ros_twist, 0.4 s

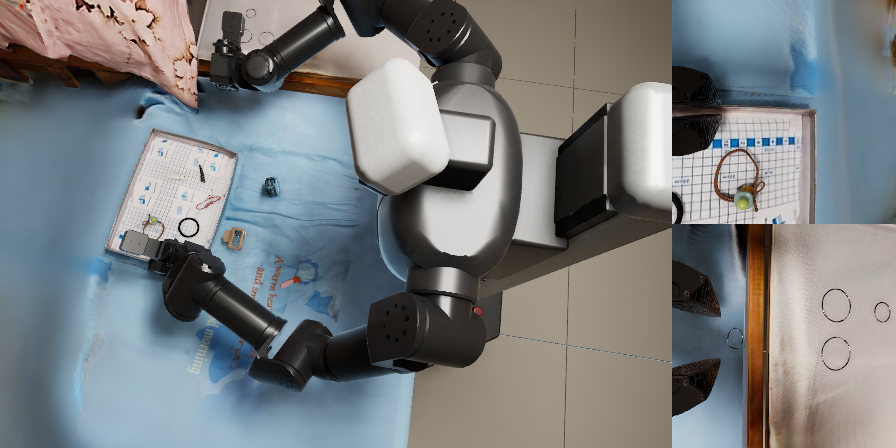R 485 -395 129, 1 -41 -91, -100 -3 0, 42. L 635 121 89, 64 -4 -76, -7 -100 -1, 3. Camera 137 279 1263, 4 -26 -96, -99 -16 0

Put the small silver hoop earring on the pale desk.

right_twist: {linear: {x: -0.027, y: -0.043, z: -0.027}, angular: {x: 0.38, y: 0.02, z: -0.01}}
right_gripper: {position: 0.030}
left_twist: {linear: {x: 0.002, y: -0.002, z: 0.004}, angular: {x: -0.01, y: -0.01, z: 0.00}}
left_gripper: {position: 0.000}
